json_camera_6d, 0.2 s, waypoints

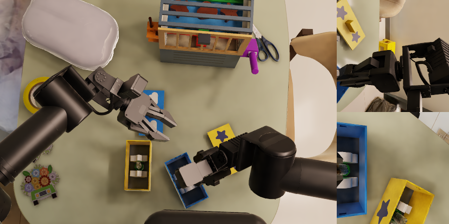R 66 170 1049, -41 40 82, -44 -88 20, 15. L -5 46 994, 80 54 28, -41 81 -41, 36. Camera 1168, 0 -22 -97
{"right": {"position": [0.066, 0.170, 1.049], "rotation": [-0.799, 0.273, -0.536, -0.436, -0.877, 0.203], "gripper": 0.015}, "left": {"position": [-0.005, 0.046, 0.994], "rotation": [0.450, -0.217, -0.866, -0.405, 0.815, -0.415], "gripper": 0.036}}

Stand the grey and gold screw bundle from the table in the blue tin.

{"right": {"position": [0.066, 0.171, 1.057], "rotation": [-0.798, 0.274, -0.536, -0.437, -0.876, 0.202], "gripper": 0.000}, "left": {"position": [-0.005, 0.046, 0.994], "rotation": [0.450, -0.218, -0.866, -0.407, 0.814, -0.415], "gripper": 0.036}}
